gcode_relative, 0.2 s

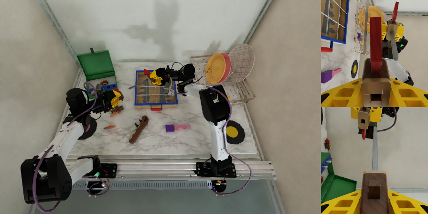R 409 25 253, -19 98 9, -5 -10 99, 22. L 301 185 238, 53 -84 -14, 9 -11 99, 22. Camera -116 -2 854, 51 -2 -86, -1 -100 2

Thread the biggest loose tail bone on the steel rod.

T1 G91 G1 X-0.3 Y-0.3 Z-0.1 A-0.1 B0.0 C-0.3 S0.0
T2 G91 G1 X2.6 Y-3.0 Z1.3 A0.1 B-0.2 C0.4 S0.0
